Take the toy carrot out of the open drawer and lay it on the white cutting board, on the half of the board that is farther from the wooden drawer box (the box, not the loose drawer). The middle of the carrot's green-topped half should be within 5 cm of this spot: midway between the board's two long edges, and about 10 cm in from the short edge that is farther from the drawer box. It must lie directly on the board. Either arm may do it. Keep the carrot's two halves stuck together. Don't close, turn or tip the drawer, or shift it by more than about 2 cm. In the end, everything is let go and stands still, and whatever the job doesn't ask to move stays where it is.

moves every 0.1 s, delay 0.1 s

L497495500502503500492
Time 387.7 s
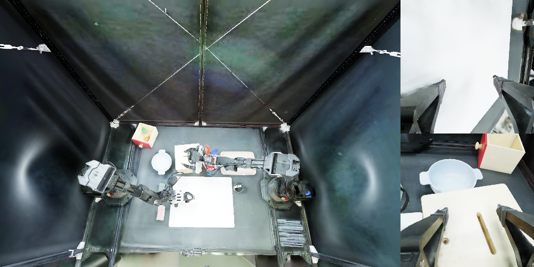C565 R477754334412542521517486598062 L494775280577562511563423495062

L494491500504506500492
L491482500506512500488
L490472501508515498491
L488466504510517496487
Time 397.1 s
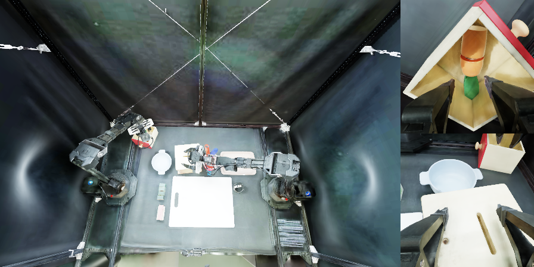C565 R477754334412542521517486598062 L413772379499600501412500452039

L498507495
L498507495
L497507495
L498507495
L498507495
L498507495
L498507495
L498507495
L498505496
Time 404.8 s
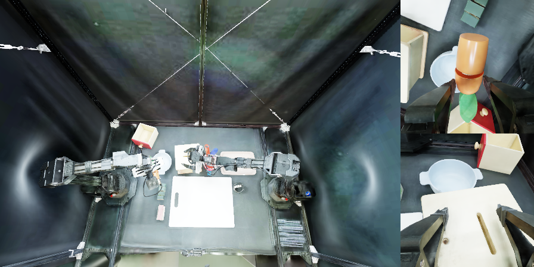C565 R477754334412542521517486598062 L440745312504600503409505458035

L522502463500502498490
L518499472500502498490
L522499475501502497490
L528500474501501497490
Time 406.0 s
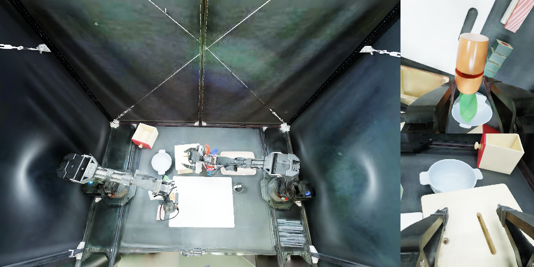C565 R477754334412542521517486598062 L462751288506600505408507463035

L543505484500502496490
L532502487500501496490
L532503488500501497490
L538504488500501496490
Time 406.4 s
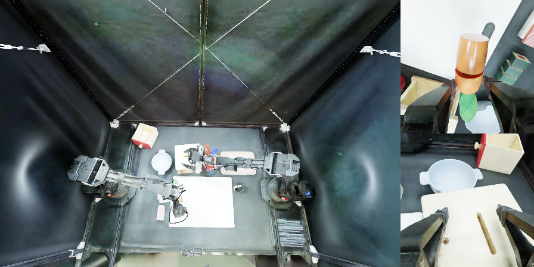C565 R477754334412542521517486598062 L472754285507600506407509464035

L544505488500501496490
L532501490499501496490
L532501490499501496490
L537503488500502496490
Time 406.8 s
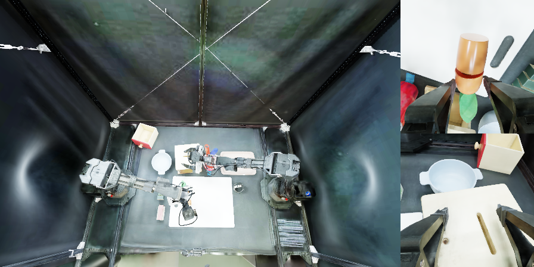C565 R477754334412542521517486598062 L483758283508599506407510464035

L543505487500502496490
L532501489500502496490
L532501490500502497490
L537502488500502497490
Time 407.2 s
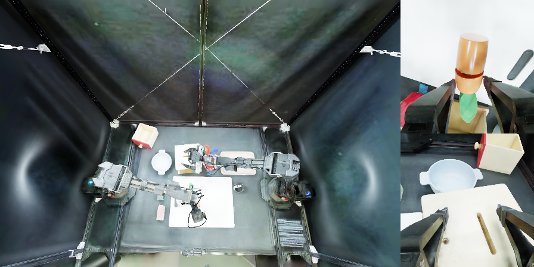C565 R477754334412542521517486598062 L494762280509599506407511465035

L542505487500502496490
L531501490499502496490
L531500490499501496490
L536501488499501496490
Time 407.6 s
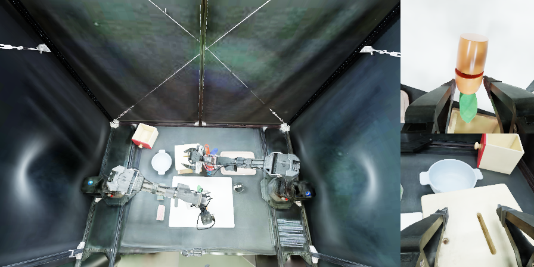C565 R477754334412542521517486598062 L505767278510599507406511467035

L540503487500502496490
L530499489500502496490
L526497490499501496490
L525496490499501496490
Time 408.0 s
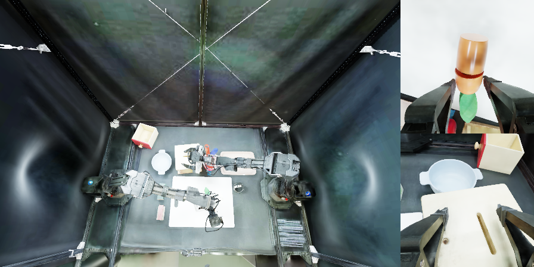C565 R477754334412542521517486598062 L515771276510599507406512467035

L523496491499501497490
L520495491499501497490
L518492492499501496490
L514490493499500496490
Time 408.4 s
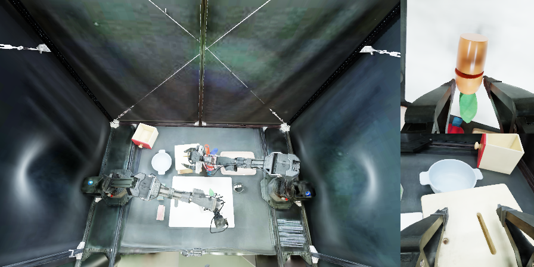C565 R477754334412542521517486598062 L521774274510599507406512468035

L513489494499500496490
L512489494499500496490
L513489494499500496490
L513489494499501496490
